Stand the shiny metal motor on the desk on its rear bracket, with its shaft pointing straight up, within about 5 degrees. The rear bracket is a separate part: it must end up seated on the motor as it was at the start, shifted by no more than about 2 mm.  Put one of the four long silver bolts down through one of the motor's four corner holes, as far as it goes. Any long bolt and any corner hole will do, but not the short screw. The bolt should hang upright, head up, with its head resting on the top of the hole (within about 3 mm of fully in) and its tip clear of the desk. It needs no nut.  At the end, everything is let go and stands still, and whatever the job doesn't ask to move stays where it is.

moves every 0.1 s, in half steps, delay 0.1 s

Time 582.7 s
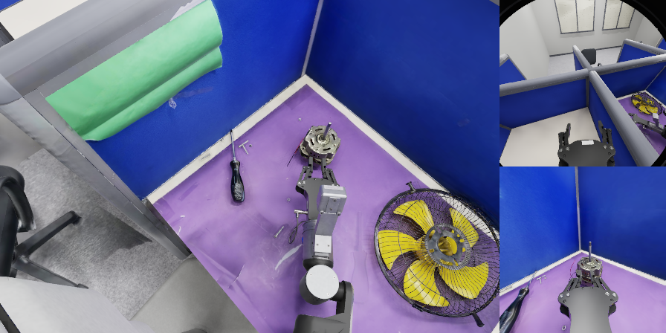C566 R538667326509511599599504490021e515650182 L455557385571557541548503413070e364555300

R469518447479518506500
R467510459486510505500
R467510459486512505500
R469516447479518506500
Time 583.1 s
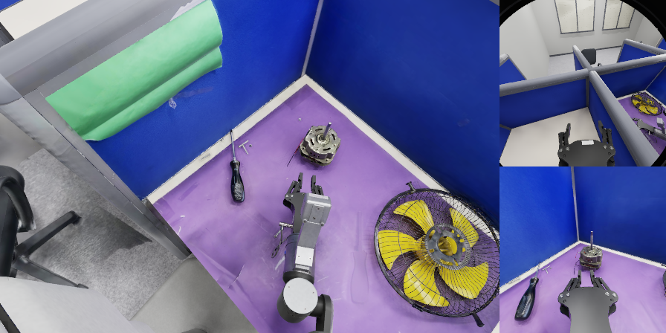C566 R534671316520526594597505477021e507650174 L455557385571557541548503413070e364555300

R467510462486510505500
R470510462486512505500
R468516448479518506500
R466508464487512507500
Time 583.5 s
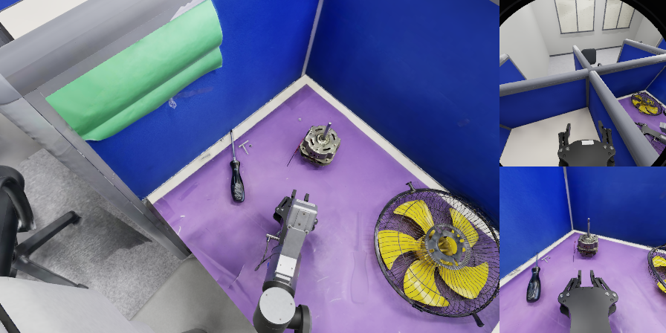C566 R529674308528538588595504468021e500649169 L455557385571557541548503413070e364555300

R469508464487512507500
R470514454481516506500
R474506472489510505500e490496490 Le500500500
R483504485494506503500e507500493
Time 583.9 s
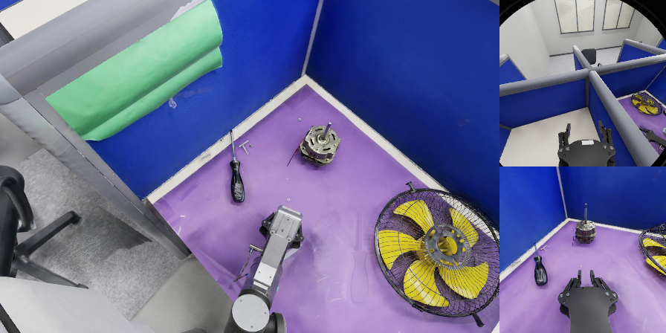C566 R523677299535549580591504458021e492648166 L455557385571557541548503413070e364555300

R495500494e517500495 Le500500500
R496498498e521502496 Le500500500
Re528502498 Le500500500
R501496501e530502500 Le500500500
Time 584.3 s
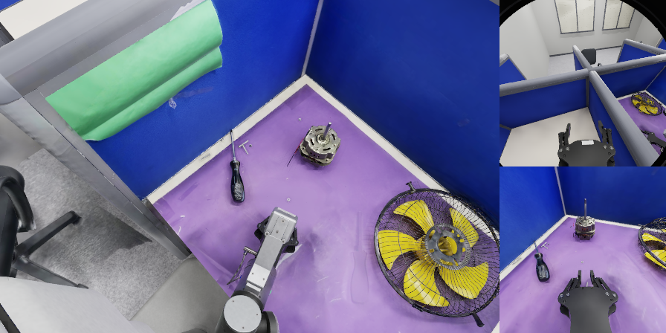C566 R522677297536552578590504456021e495648166 L455557385571557541548503413070e364555300

R493504490496504501500
R493504490496504501500e503500500 Le500500500
R492500497e516500502 Le500500500
Re527502502 Le500500500
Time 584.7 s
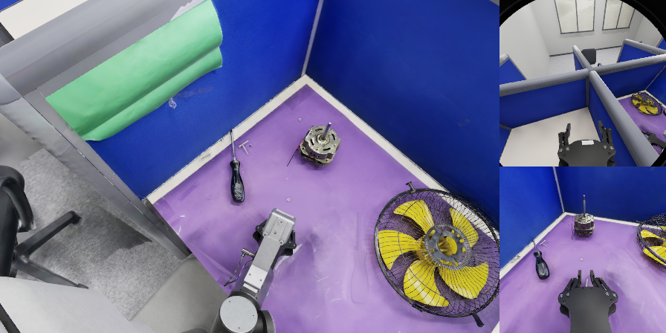C566 R521678296537554576589503454021e498648165 L455557385571557541548503413070e364555300

R495502491494504500500
R495502491494504500500e506502503 Le500500500
R493498501e520500503 Le500500500
R500496503e530500502 Le500500500
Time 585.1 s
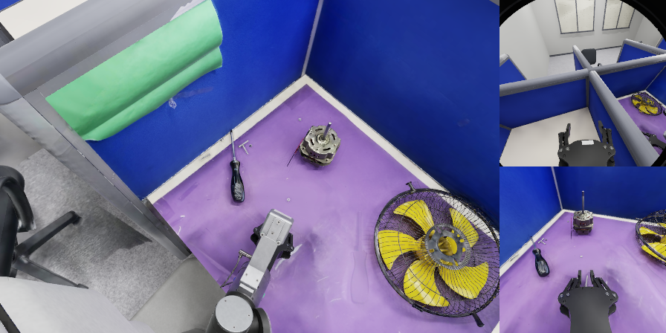C566 R520679294539556573588503452021e500648166 L455557385571557541548503413070e364555300

R497502494497502500500
R496504493e507500502 Le500500500
R496500498e517500503 Le500500500
R496500496499502501500
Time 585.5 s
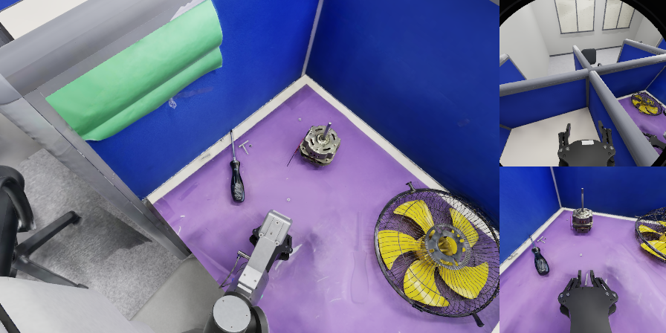C566 R519680293539557572587502451021e503648166 L455557385571557541548503413070e364555300

R499500496e508500503 Le500500500
R496500498e518500505 Le500500500
R497500497497502500500
R497500494
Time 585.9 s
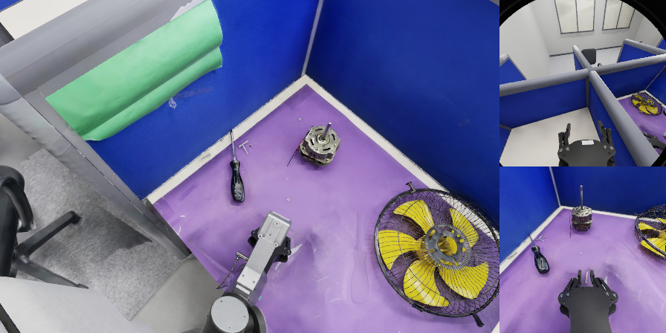C566 R519680292540559570586502450021e506648166 L455557385571557541548503413070e364555300

R494498500e507500504 Le500500500
R496504498499502501500
Re510502507 Le500500500
R497506497496504501500
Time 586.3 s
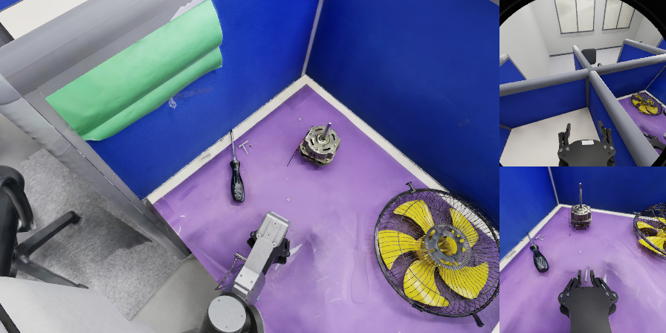C566 R518681291541560569586501448021e507648167 L455557385571557541548503413070e364555300

R499504499e511502509 Le500500500
R496500501e524500508 Le500500500
R500502500499500499500
Re513500505 Le500500500
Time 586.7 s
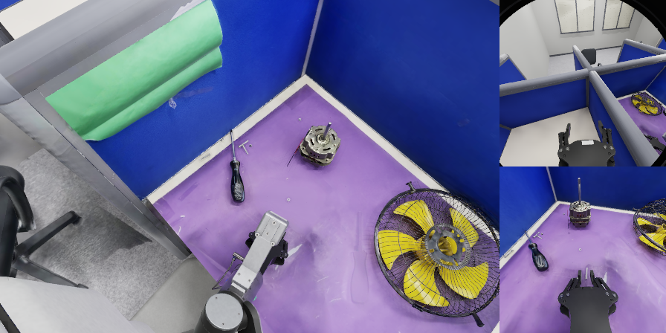C566 R518682291542562567585501447021e509649168 L455557385571557541548503413070e364555300

R497508497497502503500
R499506499
hold
hold
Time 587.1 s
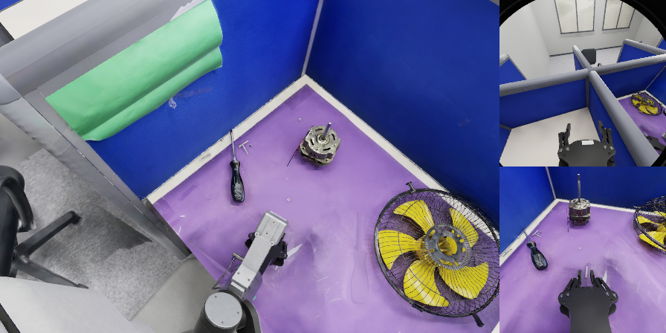C566 R518683290542563566584500446021e509649169 L455557385571557541548503413070e364555300

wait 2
R501502499500502500493
R501506499500502500493
R500510500500500500495
R500514500
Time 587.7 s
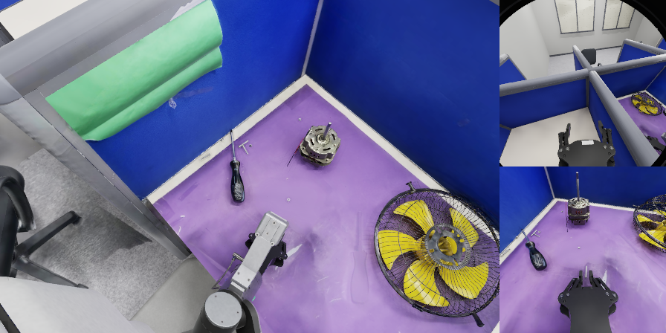C566 R518684290542563565584501445015e509649169 L455557385571557541548503413070e364555300

R500510500
R500510500
R499510501
R499512499
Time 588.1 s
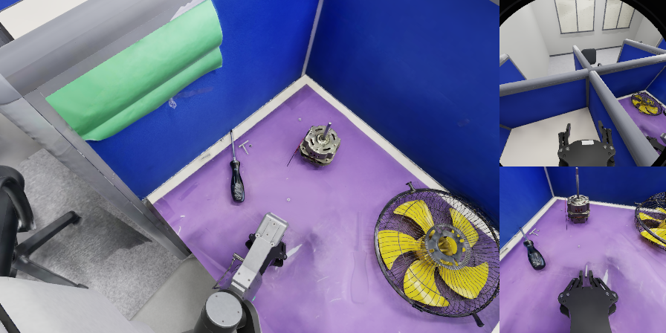C566 R518686290542563565584501445015e509649169 L455557385571557541548503413070e364555300

R500510500
R500506500
R499506499
R497506497
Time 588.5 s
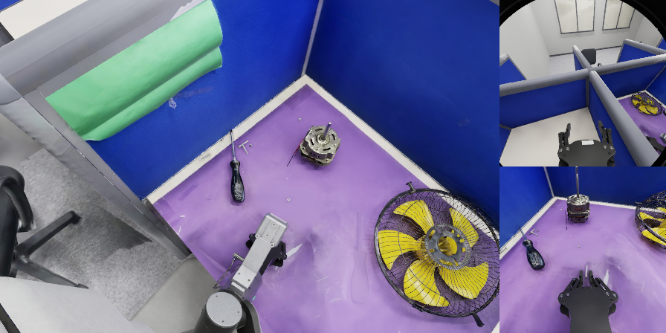C566 R518687290542563566584501445014e509649169 L455557385571557541548503413070e364555300

R499506499
R499506499
R497506497
R497506497
R497506497
R497506497
R497506497
R499506499
R499506499499500499486
R499506499499500499486
R496504498499498501495
R496504498499498501495
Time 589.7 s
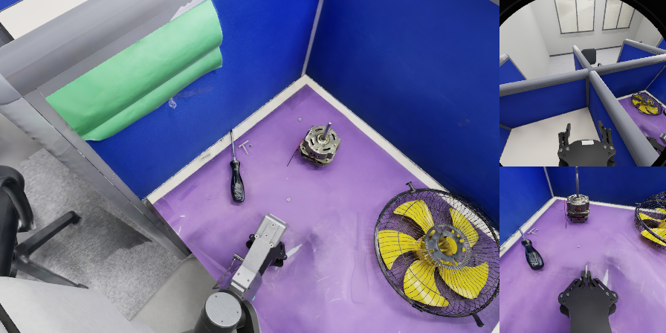C566 R518687290543562565584500445006e509649169 L455557385571557541548503413070e364555300

R497504500499500501495
R499496499
R499490499
R499484499
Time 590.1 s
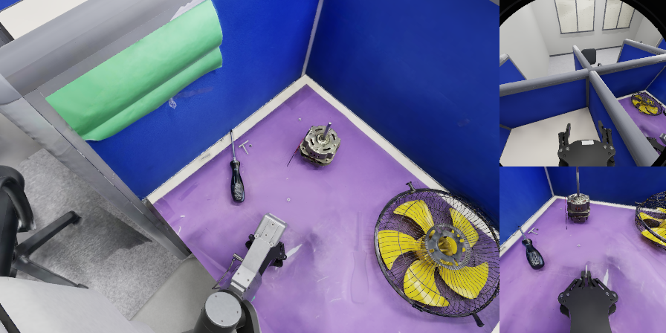C566 R518687290542563565584500446006e509649169 L455557385571557541548503413070e364555300

R501478501
R501484504
R501490504
R503494503
